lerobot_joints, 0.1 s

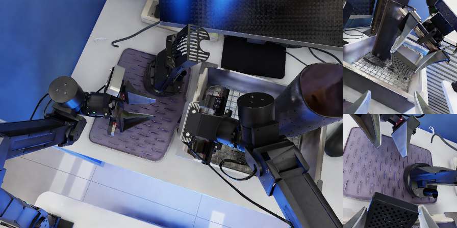R joints 32 96 73 -20 -33 -58, 346 11 170, 22 78 -59, 92 3 39, 57. L joints -4 103 36 69 73 -23, 343 114 159, 22 -97 -1, -90 -21 39, 50. Camera 165 -1 771, 28 9 -96, 29 -96 -1
{"right_j1.pos": 31.9, "right_j2.pos": 96.4, "right_j3.pos": 73.1, "right_j4.pos": -19.8, "right_j5.pos": -32.8, "right_j6.pos": -58.3, "right_grip.pos": 65, "left_j1.pos": -3.8, "left_j2.pos": 103.2, "left_j3.pos": 36.4, "left_j4.pos": 69.2, "left_j5.pos": 73.0, "left_j6.pos": -23.2, "left_grip.pos": 57}

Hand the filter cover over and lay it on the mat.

{"right_j1.pos": 31.2, "right_j2.pos": 98.1, "right_j3.pos": 71.7, "right_j4.pos": -6.9, "right_j5.pos": -39.8, "right_j6.pos": -47.8, "right_grip.pos": 41, "left_j1.pos": -4.3, "left_j2.pos": 103.1, "left_j3.pos": 34.0, "left_j4.pos": 74.8, "left_j5.pos": 72.0, "left_j6.pos": -27.7, "left_grip.pos": 58}
